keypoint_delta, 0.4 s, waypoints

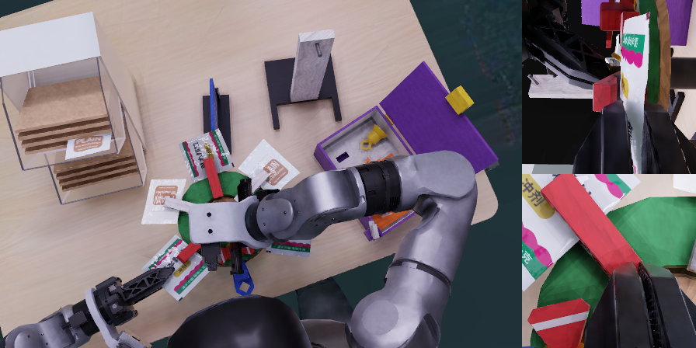R -71 842 86, -66 75 -5, -9 -2 100, 0. L -128 857 29, 87 1 49, 0 100 -2, 3. Camera 968, 0 98 20, 100 0 0

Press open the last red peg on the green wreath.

R501482502506503492505504492 L500503501500495500500504500
